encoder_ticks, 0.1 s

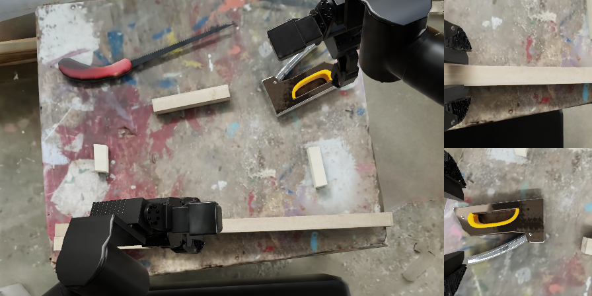R joints -78 -32 97 -72 1 22 68, 542 -200 103, 0 0 -100, 95 32 0, 65. L joints -5 36 -48 -125 -36 53 -69, 253 59 34, -2 -40 -92, -100 3 1, 25. Camera 200 16 1018, 20 -1 -98, -7 -100 0
1165,1681,3146,1232,2062,2298,2825,65,1996,2459,1503,624,1643,2647,1263,25

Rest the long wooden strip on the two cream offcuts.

1165,1681,3146,1232,2062,2298,2825,65,1936,2476,1536,631,1673,2623,1205,0
